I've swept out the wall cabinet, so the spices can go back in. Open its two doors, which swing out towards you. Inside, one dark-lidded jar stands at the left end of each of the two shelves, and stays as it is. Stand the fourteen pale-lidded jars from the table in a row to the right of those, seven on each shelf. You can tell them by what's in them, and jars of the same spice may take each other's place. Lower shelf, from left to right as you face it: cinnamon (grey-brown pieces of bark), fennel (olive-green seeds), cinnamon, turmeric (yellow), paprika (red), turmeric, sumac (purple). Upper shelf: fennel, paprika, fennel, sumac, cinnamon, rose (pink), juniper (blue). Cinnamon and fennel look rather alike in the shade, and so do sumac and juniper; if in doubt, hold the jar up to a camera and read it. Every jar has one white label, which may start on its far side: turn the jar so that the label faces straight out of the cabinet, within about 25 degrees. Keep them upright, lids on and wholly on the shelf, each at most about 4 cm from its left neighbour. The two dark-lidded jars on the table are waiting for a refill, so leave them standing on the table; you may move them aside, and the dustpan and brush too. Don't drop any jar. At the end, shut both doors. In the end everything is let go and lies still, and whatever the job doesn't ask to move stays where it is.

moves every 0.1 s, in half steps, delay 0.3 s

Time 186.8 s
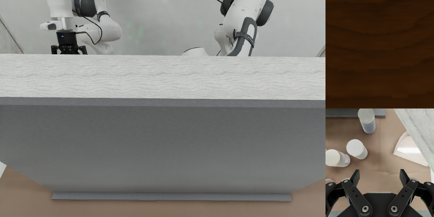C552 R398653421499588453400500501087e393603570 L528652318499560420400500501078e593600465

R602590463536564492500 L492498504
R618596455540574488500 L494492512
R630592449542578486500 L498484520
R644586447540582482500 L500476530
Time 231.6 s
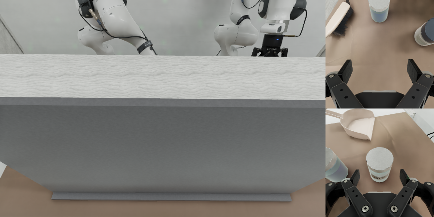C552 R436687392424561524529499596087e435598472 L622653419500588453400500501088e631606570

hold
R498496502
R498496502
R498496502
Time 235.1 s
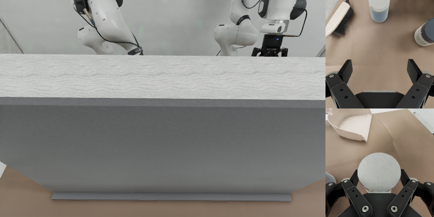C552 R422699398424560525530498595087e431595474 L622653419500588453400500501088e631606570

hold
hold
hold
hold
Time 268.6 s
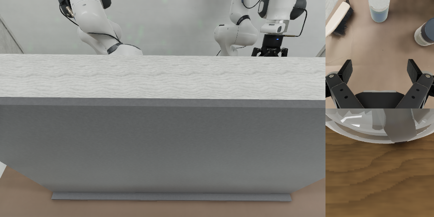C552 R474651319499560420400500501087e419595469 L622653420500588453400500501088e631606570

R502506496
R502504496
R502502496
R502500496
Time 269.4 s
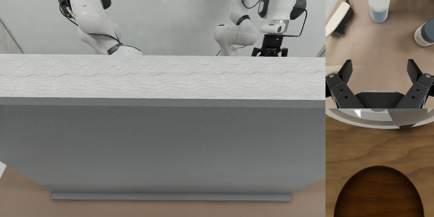C552 R474652319499560420400500501087e419595469 L622653420500588453400500501088e631606570

R498468534
R498460546
R496460558
R493450582
R491440602
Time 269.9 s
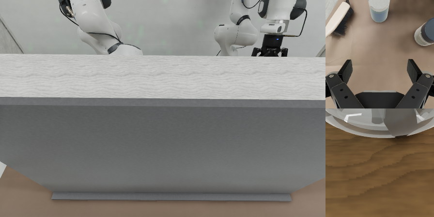C552 R475650320500560420400501501087e419594471 L622653420500588453400500501088e631606570

R487440620508500504500
R481444630514502506500
R473466632526506508500
R469488630536508508500
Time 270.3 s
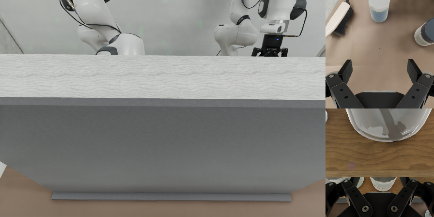C552 R477643327501560420400503501087e418591477 L622653420500588453400500501088e631606570

R467508634548504506500
R465518634554500504500
R459522630556490504500
R453524626556484504500
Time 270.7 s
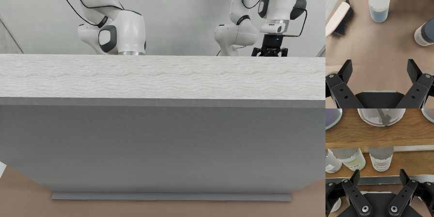C552 R476638344499572430400503504087e418585490 L622653420500588453400500501088e631606570

R447528612552470508500
R439532600548460508500
R431536578542442510500
R426542563536430510500
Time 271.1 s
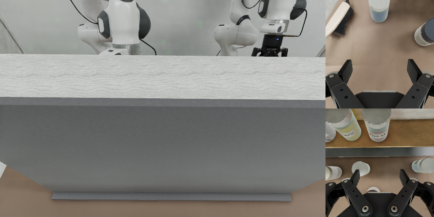C552 R472643362502590456400502500087e418583498 L622653420500588453400500501088e631606570

R422546543526416512500
R422550527520406512500
R424556511514398510500
R426560499510394508500
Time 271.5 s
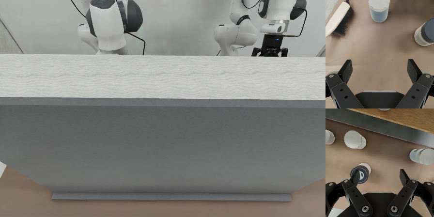C552 R463649374507598480405500469087e416582499 L622653420500588453400500501088e631606570

R426564491506392508500
R426564489506390508500
R426564489504388508500
R426562489504388508500
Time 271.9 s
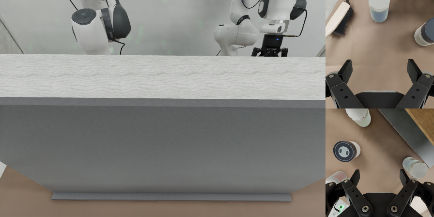C552 R452656376509599491434500425087e415583497 L622653420500588453400500501088e631606570

R424560487502386508500
R420558487500386510500
R416558485498386512500
R412558483496386514500
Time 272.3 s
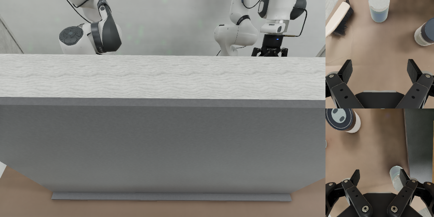C552 R443666374509600499487500401087e413584491 L622653420500588453400500501088e631606570

R412558481492390514500
R416558481490394514500
R424552483490408514500
R430544486490420512500
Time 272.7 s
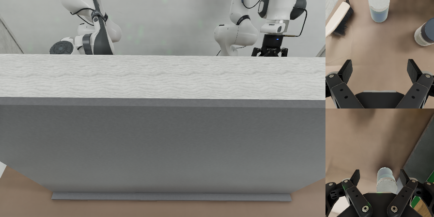C552 R433675372508600504545500411087e412585487 L622653420500588453400500501088e631606570

R440534490492438512500
R448526492494450512500
R458516494494468512500
R468510496494480510500
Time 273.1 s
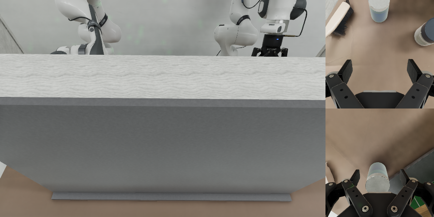C552 R425682369505600502581497441087e410586484 L622653420500588453400500501088e631606570

R472506498496490510500
R474504498496494510500
R474504498496496510500
R474504498496496510500
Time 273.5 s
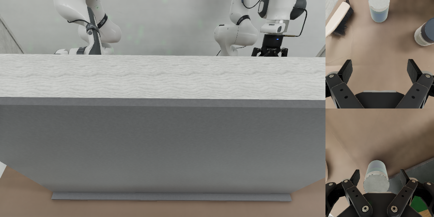C552 R422684369504600502589497454087e410587484 L622653420500588453400500501088e631606570

R478502500496496508500
R486502502498498506500
R492498504
R498496504
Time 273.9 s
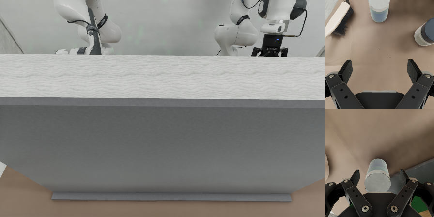C552 R420685368501600501590499456087e410587484 L622653420500588453400500501088e631606570

R500494504
R500494504
R500496504
R500496504
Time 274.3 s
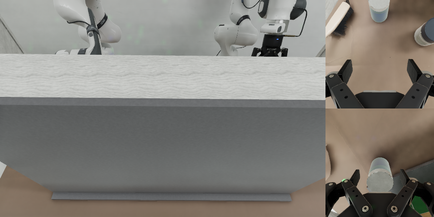C552 R419685368500600500590500456087e410587484 L622653420500588453400500501088e631606570

hold
hold
hold
hold
hold
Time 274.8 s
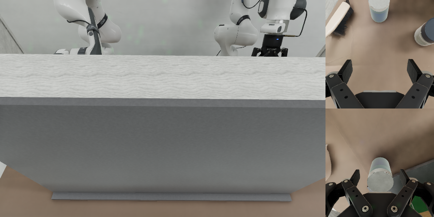C552 R419685368500600500590500456087e410586484 L622653420500588453400500501088e631606570

hold
R500522494
R498544490
R494564480
R492578472
R490574456
R486562444
R484546438
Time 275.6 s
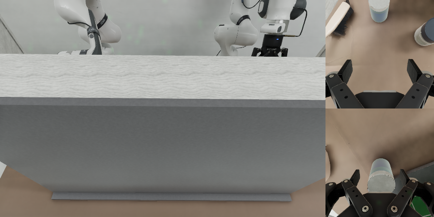C552 R418689369499600500590500456087e409587483 L622653420500588453400500501088e631606570

R482532434
R482524434
R480522438
R486520450
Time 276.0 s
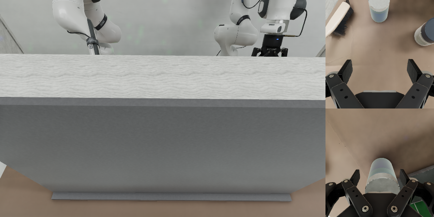C552 R416697364499600500590501456087e408590477 L622653420500588453400500501088e631606570

R490516462
R494512470
R496508476
R496508478
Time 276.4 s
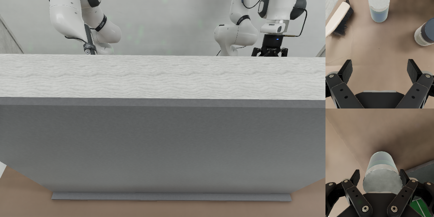C552 R414699360500600499590500455087e407592473 L622653420500588453400500501088e631606570

R496508478
R496510482
R498508486
R502504494
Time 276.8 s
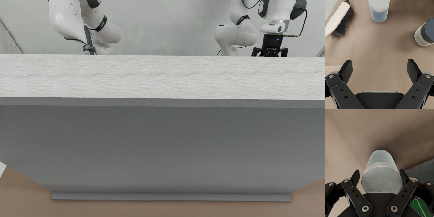C552 R413699358500600499590500455087e407593472 L622653420500588453400500501088e631606570

R504500498
R504496502
R502494504
R498496506
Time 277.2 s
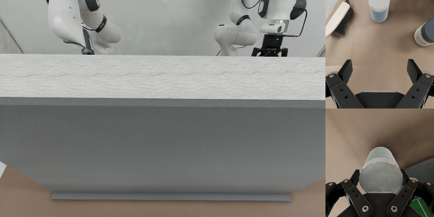C552 R413701356500600500590500456087e406594469 L622653420500588453400500501088e631606570

R498496506
R498498506
R498498506
R498498506
R500498506
R500498506
R500498506
R500498506
R500498506
R500500506
R500500506
R500500504
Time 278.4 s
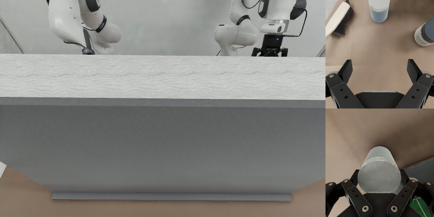C552 R413700355500600500590500456087e407595469 L622653420500588453400500501088e631606570

hold
hold
hold
hold
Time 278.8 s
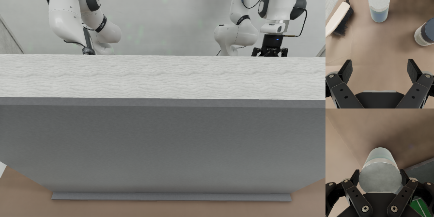C552 R413700356500600500590501456087e407594470 L622653420500588453400500501088e631606570

R500502498500500498460
R500502498500500498460
R500502498500500498460
R500502498500500498460
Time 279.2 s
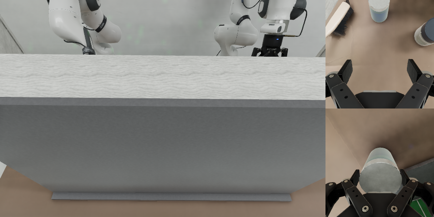C552 R413700357499600500590501456086e407594470 L622653420500588453400500501088e631606570

R500502498500500498460
R500502498500500498460
hold
hold
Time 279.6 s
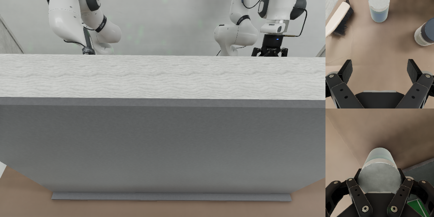C552 R413700357499600500590501456077e407594470 L622653420500588453400500501088e631606570

hold
R504502498
R504502498
R506502498
R506502498
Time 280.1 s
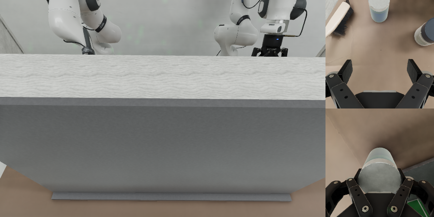C552 R412700357500600500590501456077e407594470 L622653420500588453400500501088e631606570

R506502498
R506476498
R508450498500502498490
R514434500500510498490
R518420502500518500490
R530428508500536500490
R542442512500550500490
R558454516500568500490
R570462520500580500490
